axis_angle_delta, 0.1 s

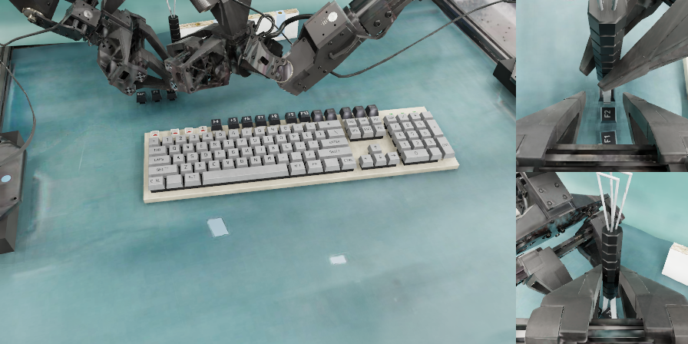R 173 147 103, 77 62 -14, 63 -78 -1, 11. L 173 158 43, -6 -75 -66, -100 7 0, 32. Camera -447 179 487, 65 -17 -74, -24 -97 1

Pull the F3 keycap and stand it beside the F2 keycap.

right position: 0.0 0.0 0.0; rotation: -0.10 -0.76 0.64 0.1; gripper: 0.0
left position: -0.2 -1.1 -0.9; rotation: 0.31 -0.94 -0.15 0.4
